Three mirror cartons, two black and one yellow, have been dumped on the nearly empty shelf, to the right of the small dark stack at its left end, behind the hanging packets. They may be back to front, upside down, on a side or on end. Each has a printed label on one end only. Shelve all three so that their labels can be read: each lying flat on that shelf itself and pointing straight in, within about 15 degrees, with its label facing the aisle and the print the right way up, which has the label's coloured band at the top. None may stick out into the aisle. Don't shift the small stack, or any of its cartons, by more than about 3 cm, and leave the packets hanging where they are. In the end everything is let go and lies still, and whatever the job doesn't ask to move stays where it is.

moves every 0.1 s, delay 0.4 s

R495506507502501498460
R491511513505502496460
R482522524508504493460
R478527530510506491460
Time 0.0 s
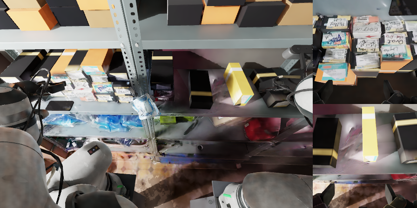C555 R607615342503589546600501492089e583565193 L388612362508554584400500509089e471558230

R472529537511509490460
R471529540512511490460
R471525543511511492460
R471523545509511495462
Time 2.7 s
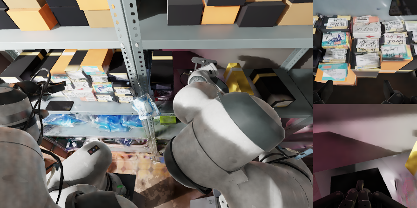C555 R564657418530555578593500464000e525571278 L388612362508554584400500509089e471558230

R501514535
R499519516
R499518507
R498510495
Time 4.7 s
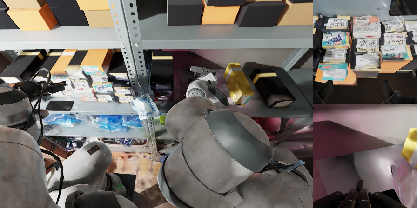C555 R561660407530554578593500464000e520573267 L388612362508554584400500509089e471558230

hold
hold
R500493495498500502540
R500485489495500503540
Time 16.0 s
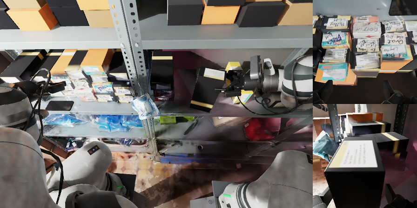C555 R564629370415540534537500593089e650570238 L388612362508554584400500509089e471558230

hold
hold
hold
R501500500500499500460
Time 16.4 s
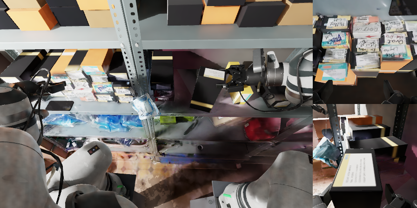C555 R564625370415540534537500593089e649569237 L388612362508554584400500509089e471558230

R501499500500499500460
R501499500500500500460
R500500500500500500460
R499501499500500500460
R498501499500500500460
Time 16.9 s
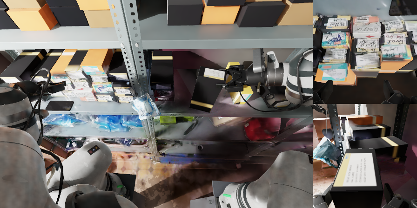C555 R564625370415540533536500593076e649569237 L388612362508554584400500509089e471558230

R498501499500500500460
R499501499500500500460
hold
hold
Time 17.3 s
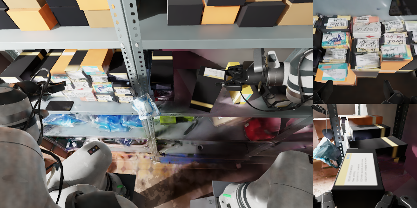C555 R564625370415540533537500593066e649569237 L388612362508554584400500509089e471558230

R499494493500497503490
R498487488500494506490
R499482475503488511490
R503480468506485514490
R501483451511481514490
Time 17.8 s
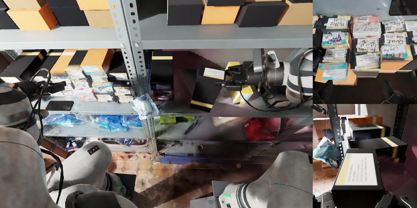C555 R563625370414540533536500593066e650571236 L388612362508554584400500509089e471558230

R500483444515479512490
R499483443519480501490
R501483448522482492490
R501483460521485484490
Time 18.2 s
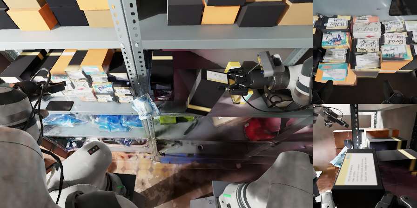C555 R562619355404523515514497599066e654580230 L388612362508554584400500509089e471558230

R501484466519485482490e493502485
R502486476518486481490e498499497
R502485479516485480490
R503488482515485479490
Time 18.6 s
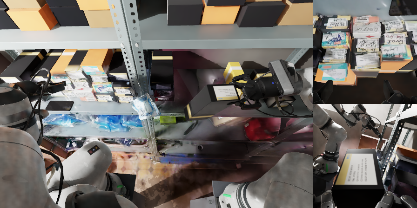C555 R560613333404529494485469594066e655588222 L388612362508554584400500509089e471558230

R503489483514485479490
R503490487512484479490
R504491488512484478490
R504492491510483478490
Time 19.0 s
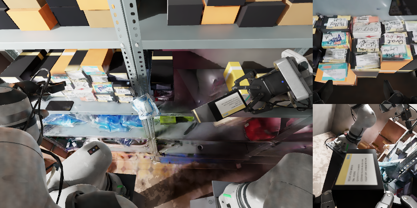C555 R560610323420558485454457578066e653585221 L388612362508554584400500509089e471558230

R504493491509483478490
R505496492508483478490
R505495494508483478490
R505498495506483477490
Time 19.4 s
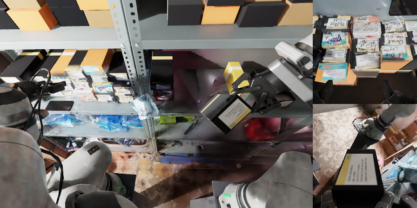C555 R561608316451585480422467553066e650576228 L388612362508554584400500509089e471558230

R506499497505483477490
R505501499505483477490
R505503500504484477490
R506507502504484476490
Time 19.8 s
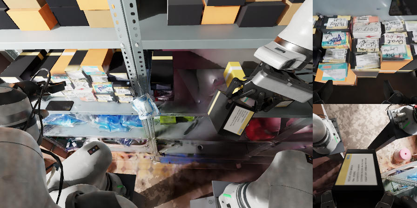C555 R563609313482596480406488531066e646567235 L388612362508554584400500509089e471558230

R506509504503485475490
R506513506503486475490
R507516508503486476490
R507522511504487475490
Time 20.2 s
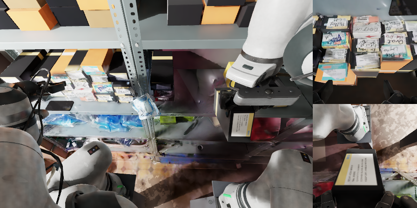C555 R565612312520597485402521506066e637556244 L388612362508554584400500509089e471558230

R508525512505488474490
R508531516506489474490
R506533520507489475490
R508539523507490475490
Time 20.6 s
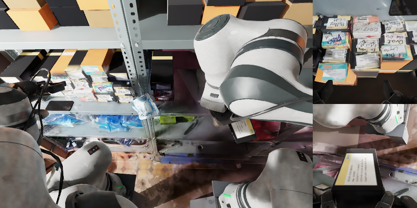C555 R568621314556583497417555488066e624547251 L388612362508554584400500509089e471558230

R507542526508491474490
R507547531509492475490
R506549534510492475490
R506549538511493478490
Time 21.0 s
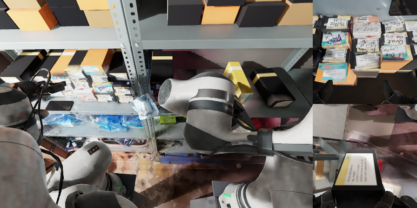C555 R572636321582556513447583482066e601540258 L388612362508554584400500509089e471558230

R505548540511493480490
R503542543509495485490
R503536543508496489490
R500520533505498495490e471532524
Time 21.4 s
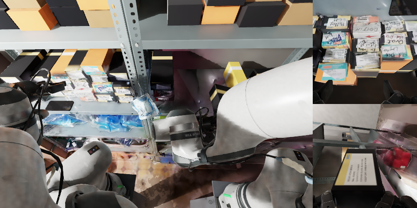C555 R577656333594520529482598490066e563544269 L388612362508554584400500509089e471558230

R498509521503499498490e491515517
R497500511
R497500509
R497500504
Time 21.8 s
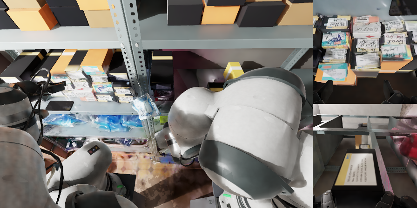C555 R580672349593500536500600500066e536560278 L388612362508554584400500509089e471558230

R497500503
R497500503
R497500503
R497500503
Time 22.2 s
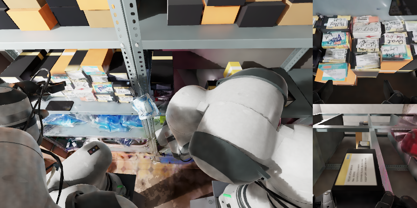C555 R580673351593500535500600500066e534563282 L388612362508554584400500509089e471558230

R497500503
R498499501
hold
hold
hold
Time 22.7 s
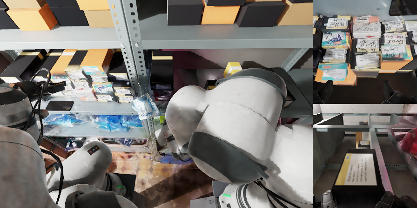C555 R579673351593500536499600500066e534563282 L388612362508554584400500509089e471558230

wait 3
R500500500500500500524
R500500500500500500524
R500500500500500500524
R500501500500500500516
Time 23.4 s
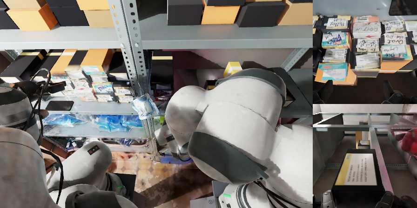C555 R579673352593501536499600500066e534563282 L388612362508554584400500509089e471558230

R501501500499500500508
hold
hold
hold
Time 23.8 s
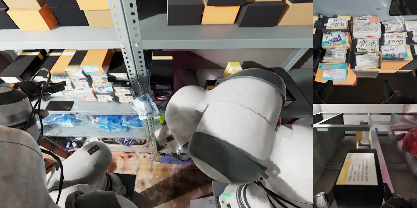C555 R579672352593500536500600501089e534563282 L388612362508554584400500509089e471558230

hold
R498500490
R497500480
R496498466500500501500
R497496460500500502500
R511489473497501510500
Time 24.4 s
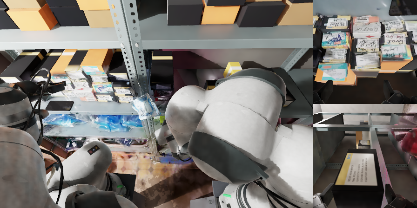C555 R579673351593500536500600500089e534562281 L388612362508554584400500509089e471558230

R524482490494501517500
R534478502491501522500
R534478503491500521500
R522487508495499514500
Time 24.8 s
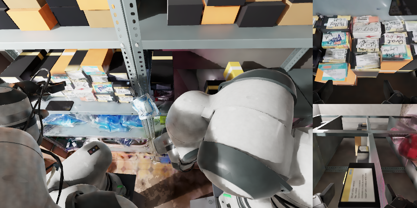C555 R578672337593505536495600499089e544555276 L388612362508554584400500509089e471558230

R514492516497499508500
R507499527
R502500531
R501501537
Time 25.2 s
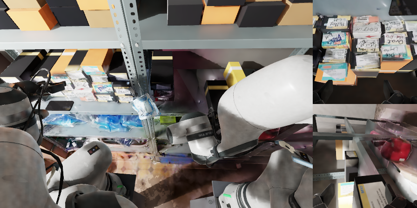C555 R590663339587536533466593489089e571540270 L388612362508554584400500509089e471558230

R501501540
R502501535
R502500528
R501500518
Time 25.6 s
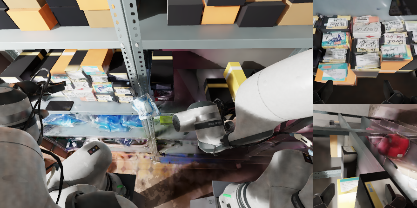C555 R592663351587538533465593487089e575540271 L388612362508554584400500509089e471558230

R501500514
R501501508
R500501504
hold
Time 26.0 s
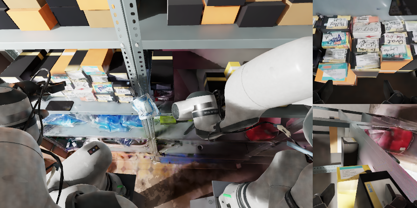C555 R593663362587538533465593487089e570542275 L388612362508554584400500509089e471558230

hold
hold
R501497493503503504460
R503494484505505507460
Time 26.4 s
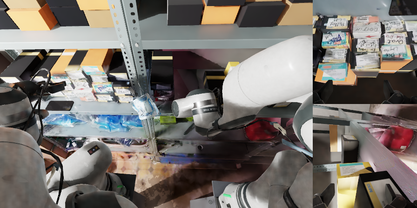C555 R593663364587538533465593487089e570542276 L388612362508554584400500509089e471558230

R508489477510510514460
R512487475515515519460
R515487478518520522460
R516488479519522523460
R516489482519524522460
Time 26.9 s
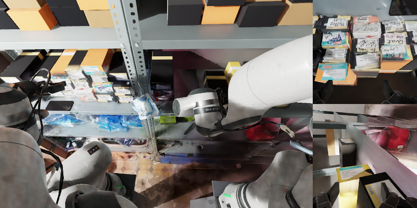C555 R594661359585544530454589499066e578540272 L388612362508554584400500509089e471558230

R517490484519525522463
R518492488519527522472
R517493490519527522482
R519495493518527521491
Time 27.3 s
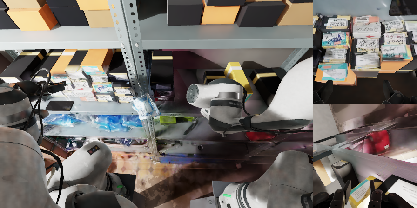C555 R600656351574564520434564540028e600539258 L388612362508554584400500509089e471558230

R519496495518528520500e521515462
R520499500518528521500e515515465
R521500503518527521500
R523503507518526522500
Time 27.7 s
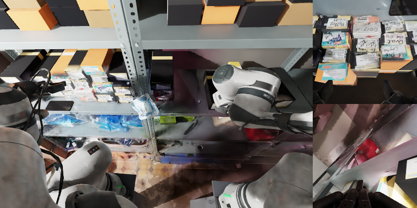C555 R608652348558581513444527579000e616544243 L388612362508554584400500509089e471558230

R524504510518525522500
R525505516518525522500
R527506519518525522500
R528507526517524523500
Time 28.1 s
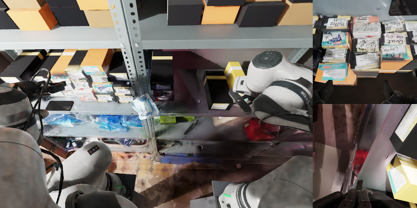C555 R617652349536592517480490597000e623550230 L388612362508554584400500509089e471558230

R530507530517524523500
R533507537516524524500
R533507543515524524500
R536507549512524524500
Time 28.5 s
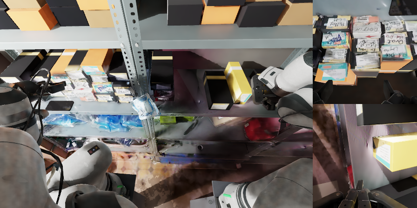C555 R628653357514594532524465591000e627555225 L388612362508554584400500509089e471558230

R538506552510525523500
R537504554508523522500
R537503554507522521500
R535503555506520520500
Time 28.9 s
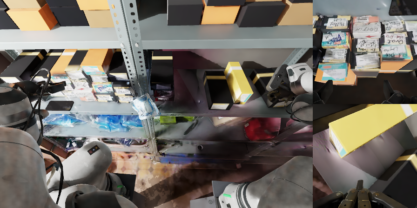C555 R643656373498586551567464565000e635557233 L388612362508554584400500509089e471558230

R535503556505519518500
R528503550503516514500
R523503543501512511500
R514503530500507507500
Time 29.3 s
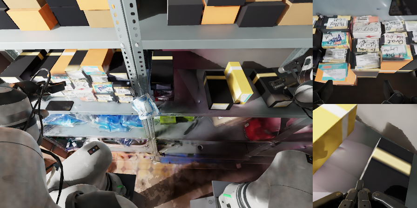C555 R659656395491578562592484534000e646564249 L388612362508554584400500509089e471558230

R509505522500504504500
R503504510
R500502504
hold
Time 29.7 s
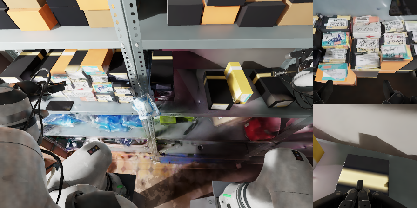C555 R668657412490575566599499516000e652571262 L388612362508554584400500509089e471558230

hold
hold
hold
hold
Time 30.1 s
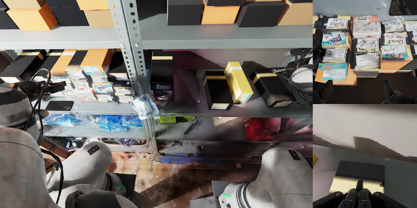C555 R670658415490574566599500515000e653573265 L388612362508554584400500509089e471558230

hold
R500501512
R501502523
R502504540
R504505548
R505509544
R505514535
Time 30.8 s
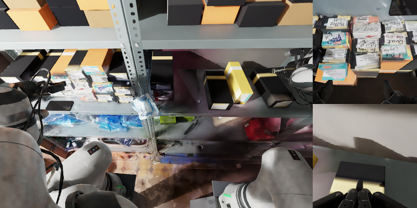C555 R669658419490574566599500515000e654575269 L388612362508554584400500509089e471558230

R504518517
R503519506
R502510494
R502502489
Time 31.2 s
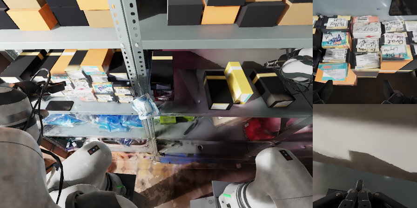C555 R669662436489574566599501515000e654582282 L388612362508554584400500509089e471558230

R502498475
R502499464
R502500455
R500501453
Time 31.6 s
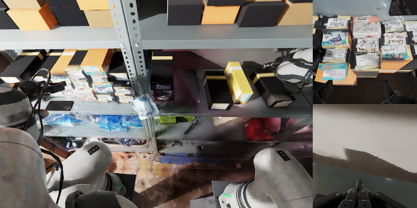C555 R670667436490574566599501515000e655584283 L388612362508554584400500509089e471558230

R499501454
R500501454
R500502465
R500503475
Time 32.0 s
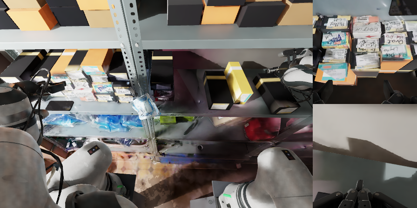C555 R671666421490574566599500515000e656579272 L388612362508554584400500509089e471558230

R498495489
R499487493
R500481495
R501482497
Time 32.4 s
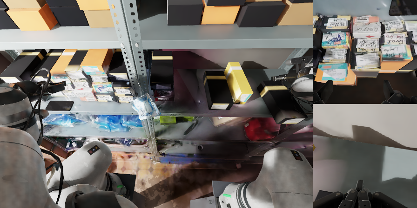C555 R672665407490574567599500515000e655575260 L388612362508554584400500509089e471558230

R499491498
R500498499
hold
hold
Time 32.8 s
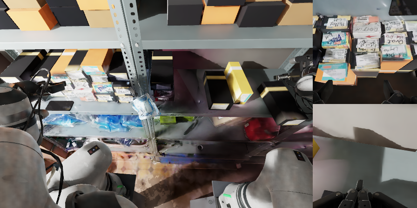C555 R671659405490574566599500515000e654573257 L388612362508554584400500509089e471558230

hold
R497495491501501503540
R493490482501502506540
R486487464503505513540
R482489452504506517540
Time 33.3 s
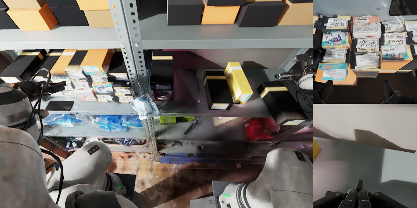C555 R671659405490574566599500515000e654573254 L388612362508554584400500509089e471558230

R478490441505507521540
R479490436505507523540
R482490433504506523540
R485490433504506524540
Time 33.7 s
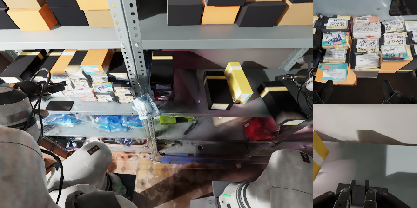C555 R667655394483570569598516508030e653575240 L388612362508554584400500509089e471558230

R495490433503505524531
R503489434503505524522
R518493439503505524513
R528497443504505524500
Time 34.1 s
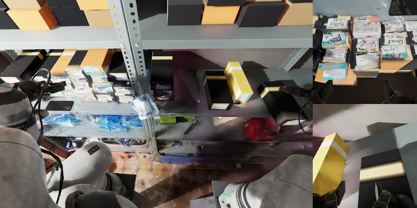C555 R660651367469558576587549499066e645587210 L388612362508554584400500509089e471558230

R541511455505506525500
R548520465505506527500
R548534479505507529500
R547540487505507530500
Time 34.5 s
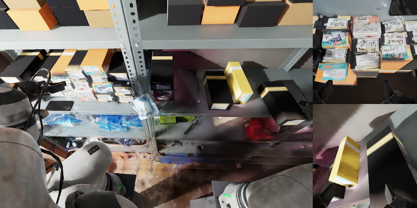C555 R666649341459541581564576494089e633602189 L388612362508554584400500509089e471558230

R540542493505505527500e527525518
R533537495505503523500e526518521
R524525498502502515500
R516518500501501510500
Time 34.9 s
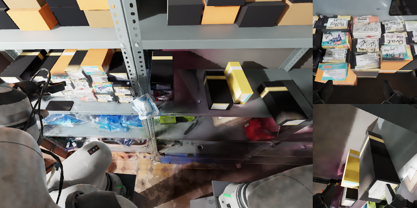C555 R686661329456516588526596495089e634615188 L388612362508554584400500509089e471558230

R505508499501500505500
R502503497e503496503
Re503489502
hold
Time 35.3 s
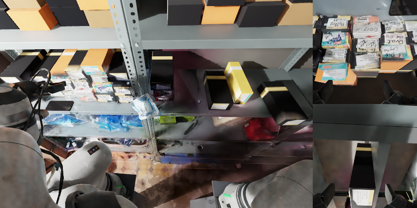C555 R696672329458502591501600499089e641622194 L388612362508554584400500509089e471558230

hold
hold
hold
hold
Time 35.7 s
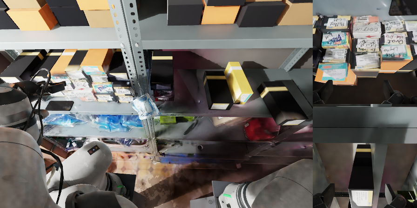C555 R696673328457501590500600499089e642623195 L388612362508554584400500509089e471558230

hold
hold
hold
hold
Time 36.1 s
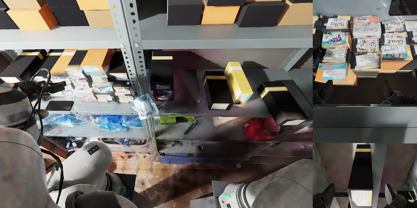C555 R696673328457500590500600500089e643623195 L388612362508554584400500509089e471558230

hold
R491500507
R483499513
R475500521
R473499522e501485501
R473500521e503483503
R476500520
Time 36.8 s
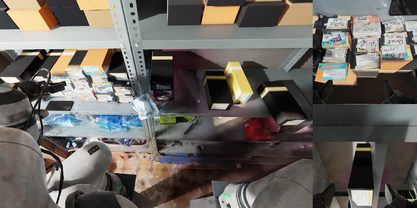C555 R693673330456500590499600500089e643621195 L388612362508554584400500509089e471558230

R478500521
R477500520
R482500515
R489499511e503493504
